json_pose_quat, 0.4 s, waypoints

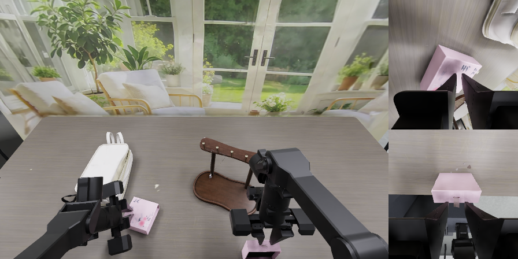R 264 -175 115, -27 -1 -96, 3 -100 0, 25. L 359 208 49, 51 -27 -82, 85 28 44, 8. Camera 67 -1 681, 73 2 -68, 3 -100 0
{"right": {"position": [0.264, -0.175, 0.115], "rotation": [0.001, 0.990, 0.017, -0.137], "gripper": 0.025}, "left": {"position": [0.359, 0.208, 0.049], "rotation": [0.297, 0.596, 0.744, 0.058], "gripper": 0.008}}

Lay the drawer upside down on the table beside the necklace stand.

{"right": {"position": [0.263, -0.175, 0.102], "rotation": [0.001, 0.986, 0.019, -0.163], "gripper": 0.007}, "left": {"rotation": [0.291, 0.596, 0.746, 0.055]}}
